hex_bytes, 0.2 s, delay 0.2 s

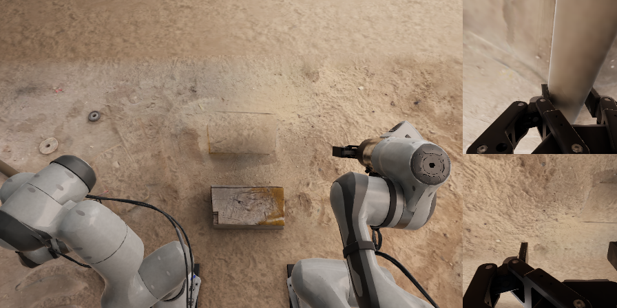R 328 757 346, 1 87 48, -100 0 3, 87. L -708 1136 269, -42 87 24, -49 0 -87, 43. Camera 1162, -3 91 41, 100 3 0

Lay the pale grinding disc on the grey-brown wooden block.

80080080080080080000079D80073F7F6800819003
